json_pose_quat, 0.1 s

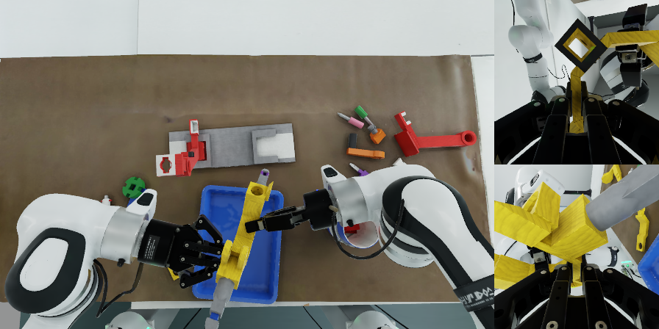R 398 -6 302, -24 96 -14, 5 -13 -99, 11. L 343 28 352, -26 -95 -16, 95 -28 11, 11. Camera 459 2 858, 12 0 -99, -1 -100 0
{"right": {"position": [0.398, -0.006, 0.302], "rotation": [0.650, -0.749, -0.101, 0.075], "gripper": 0.011}, "left": {"position": [0.343, 0.028, 0.352], "rotation": [0.420, 0.630, 0.429, -0.493], "gripper": 0.011}}

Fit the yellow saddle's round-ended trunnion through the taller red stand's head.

{"right": {"rotation": [0.651, -0.749, -0.101, 0.075], "gripper": 0.026}, "left": {"rotation": [0.420, 0.630, 0.429, -0.492], "gripper": 0.000}}
